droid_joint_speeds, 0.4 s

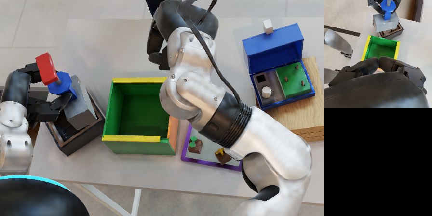R joints -73 -31 42 -3 -8 71 37, 358 -5 250, -16 63 -76, 97 24 -1, 0, tips -18 87 123, -17 91 119, -51 43 53. L joints -24 27 -3 -21 21 73 -16, 340 178 166, 40 -71 -58, 87 49 1, 19, tips 19 69 125, 15 90 124, 47 33 51. Camera 1 -199 854, 40 25 -88, 12 -97 -23

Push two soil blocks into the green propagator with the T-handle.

[0.00, 0.00, 0.00, 0.00, 0.00, 0.00, 0.00, 1.00, 0.000, 0.000, 0.000, 0.000, 0.000, 0.000, 0.000, 0.000, 0.000, -0.26, -0.22, -0.39, 0.05, 0.04, 0.08, 0.05, 1.00, 0.000, 0.000, 0.000, 0.000, 0.000, 0.000, 0.000, 0.000, 0.000]
